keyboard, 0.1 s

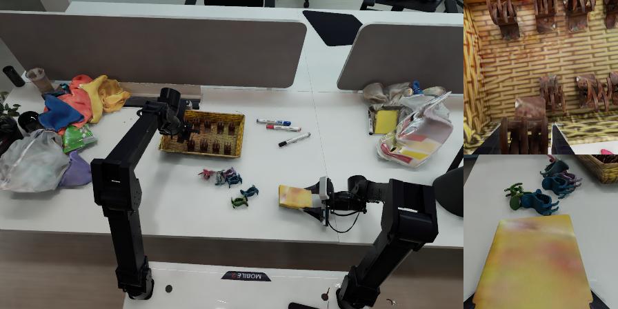R 244 844 388, -94 29 19, 20 2 98, 60. L -171 780 611, 8 90 43, 97 2 -23, 25. Camera 896, 1 83 56, 100 -1 0

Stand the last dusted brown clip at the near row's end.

R> x39 L> a4 f2 w2 q1 x7
